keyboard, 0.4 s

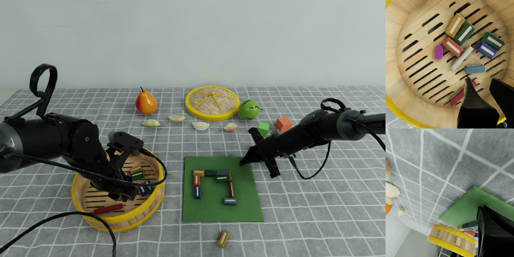R 153 488 380, -60 79 9, 31 34 -89, 0. L -169 441 256, 7 99 11, 86 -1 -51, 31. Camera 507, 0 68 73, 100 0 0

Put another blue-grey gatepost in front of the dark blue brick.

L> d1 x1
